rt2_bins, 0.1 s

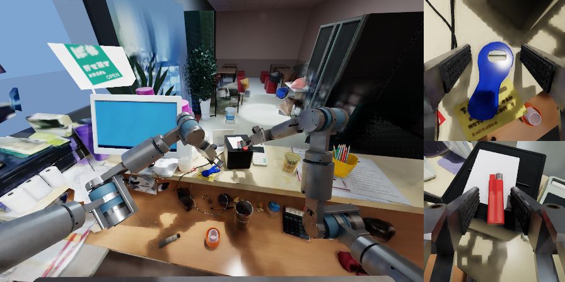R 619 -150 434, 67 28 -68, 38 -93 0, 40. L 597 -23 315, 33 -32 -89, -70 -72 0, 62. Base. Camera 47 0 839, 83 0 -56, 0 -100 -1

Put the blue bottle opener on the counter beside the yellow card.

0 126 127 131 128 128 128 118 125 130 131 129 128 128 72 128 128 128
